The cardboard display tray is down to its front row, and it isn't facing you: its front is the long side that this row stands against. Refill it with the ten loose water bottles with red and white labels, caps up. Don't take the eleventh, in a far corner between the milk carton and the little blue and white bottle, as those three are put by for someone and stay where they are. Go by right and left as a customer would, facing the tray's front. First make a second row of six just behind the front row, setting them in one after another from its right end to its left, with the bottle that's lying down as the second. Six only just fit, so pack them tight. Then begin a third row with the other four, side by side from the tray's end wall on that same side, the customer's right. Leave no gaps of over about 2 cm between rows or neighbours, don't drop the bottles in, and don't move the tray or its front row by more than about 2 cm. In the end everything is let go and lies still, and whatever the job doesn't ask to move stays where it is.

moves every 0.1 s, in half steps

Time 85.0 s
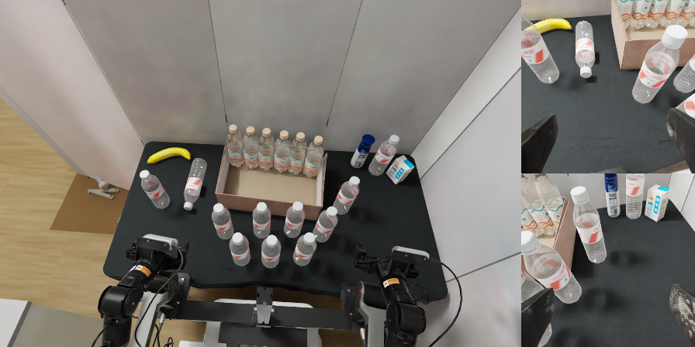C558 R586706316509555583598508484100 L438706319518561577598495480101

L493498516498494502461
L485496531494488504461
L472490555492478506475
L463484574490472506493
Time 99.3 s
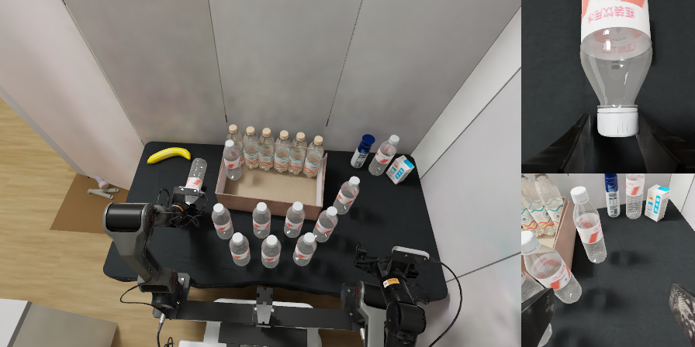C558 R586706316509555583598508484100 L432760370502584554599503490040

L505494512502502500495
L504494510502502500495
L504492510502502500495
L504492510502502500495
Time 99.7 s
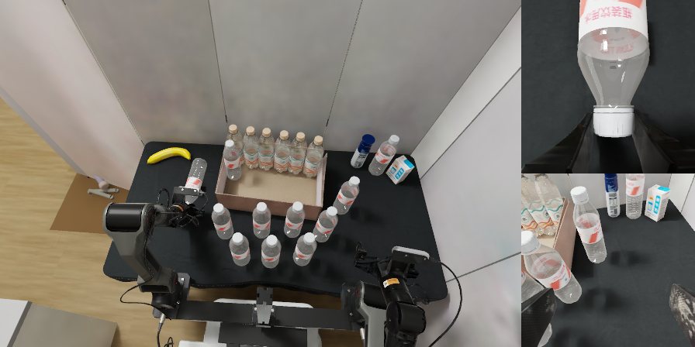C558 R586706316509555583598508484100 L432760370502584554599503490034

L504494510502502500495
L504494510502502500495
L504492510502502500495
L504494510502502500495
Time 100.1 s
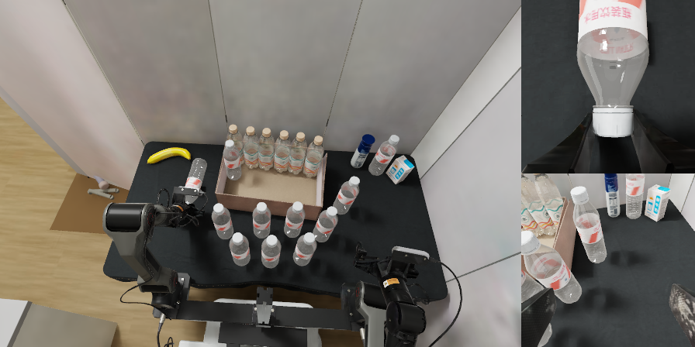C558 R586706316509555583598508484100 L432760370502584554599503490033

L505472518506502500508
L507452528510502502500
L507424534510504502500
L510402542514504501500
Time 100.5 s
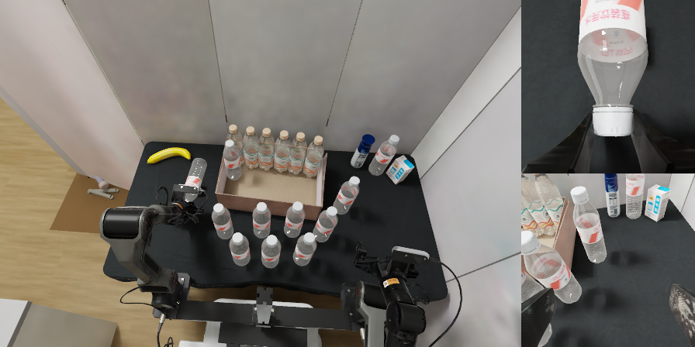C558 R586706316509555583598508484100 L432755371502585553599504490033

L510404544514502501500
L510416542514502501500
L510406552514504499500
L513388562514504499500
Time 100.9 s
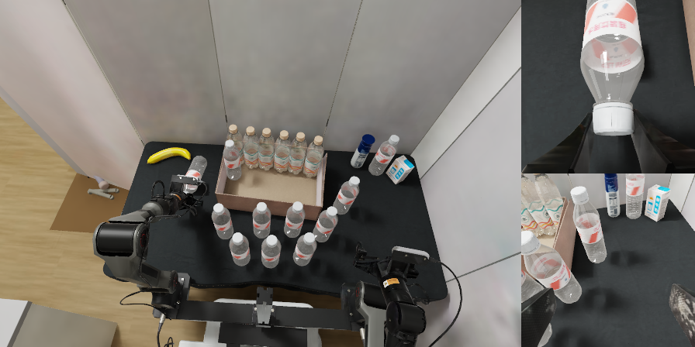C558 R586706316509555583598508484100 L432745375502584554599505489033

L515374579516506499500
L518368591516506497500
L519374603516506497500
L519380609516504497500
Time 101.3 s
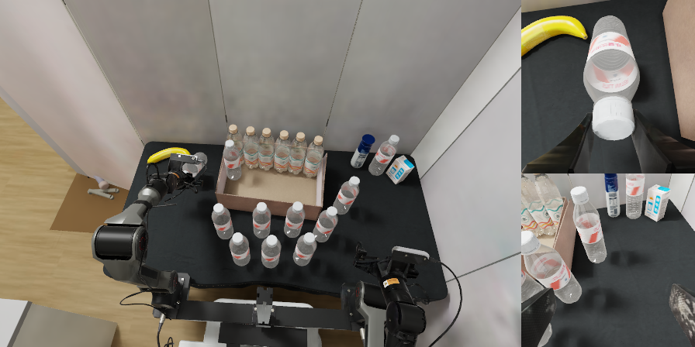C558 R586706316509555583598508484100 L434729389504582557599505487033

L519398615514504495500
L519410619514502495500
L517424625514502493500
L518434627512502493500
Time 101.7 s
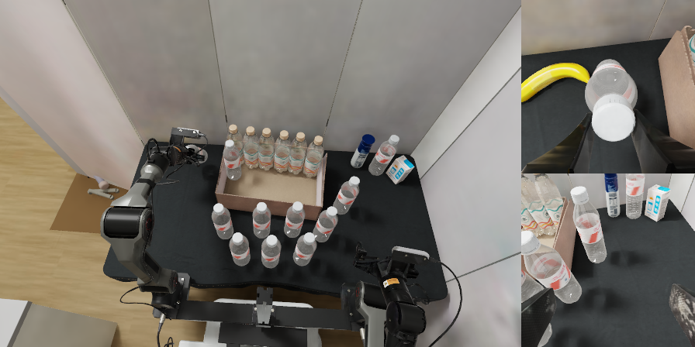C558 R586706316509555583598508484100 L436718408506580560599503487033

L515450619510500494500
L515464609508498494500
L512474590508498496500
L509482576506498496500
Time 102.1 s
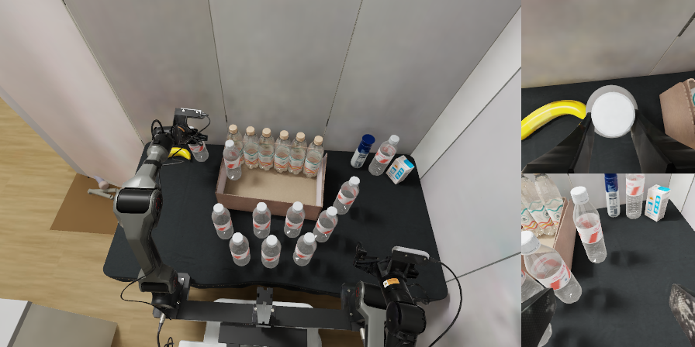C558 R586706316509555583598508484100 L438715426508577563599500487033

L508486554
L508486540
L505486522
L504486510
